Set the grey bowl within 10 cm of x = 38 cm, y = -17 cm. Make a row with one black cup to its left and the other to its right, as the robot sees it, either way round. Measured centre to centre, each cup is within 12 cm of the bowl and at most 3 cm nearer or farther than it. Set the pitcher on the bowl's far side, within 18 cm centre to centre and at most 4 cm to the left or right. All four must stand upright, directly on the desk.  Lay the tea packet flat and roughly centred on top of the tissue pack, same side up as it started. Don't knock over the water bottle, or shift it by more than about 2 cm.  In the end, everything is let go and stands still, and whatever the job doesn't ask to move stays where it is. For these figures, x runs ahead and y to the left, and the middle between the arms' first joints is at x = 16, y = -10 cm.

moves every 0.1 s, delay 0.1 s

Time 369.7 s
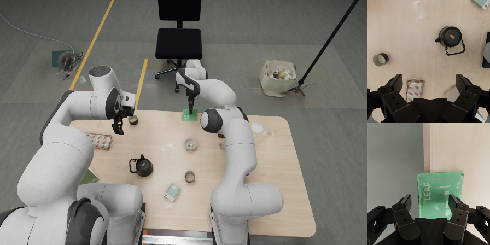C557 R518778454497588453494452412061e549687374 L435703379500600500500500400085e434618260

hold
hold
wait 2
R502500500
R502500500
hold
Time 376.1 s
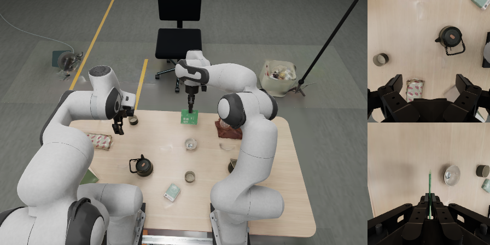C557 R515744428496587450494450414003e560642358 L435703379500600500500500400085e434618260

R492500456491498499497
R491499451489498499497
R493498458491498499497
R493498457490498499497
R493498456490499499497
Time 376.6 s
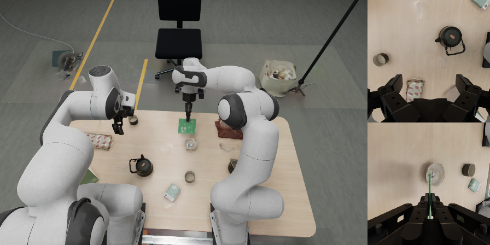C557 R511746413497580441495441420003e559639355 L435703379500600500500500400085e434618260

R492498451489499500497
R494498460491499500497
R494497458490498500497
R494497456490498500497
R492497452489498500497
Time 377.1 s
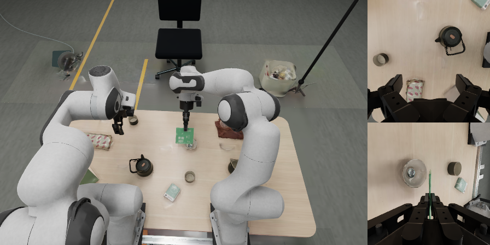C557 R508747399497574433496433426003e558636353 L435703379500600500500500400085e434618260

R494497460491499500497
R493497459490499499497
R493496458490499500497
R492496453489498500497e495495495
R493496461491498500497e496496495
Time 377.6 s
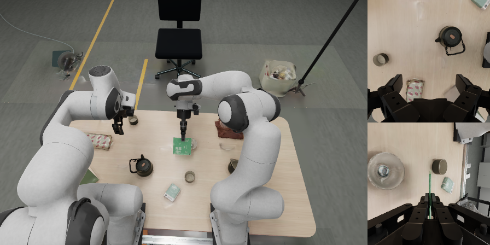C557 R504748384497565424496424435003e558635352 L435703379500600500500500400085e434618260

R493496460490498500497
R492497458490497500497
R490497454489497500497
R491497462491497500497
R491497461491497500497
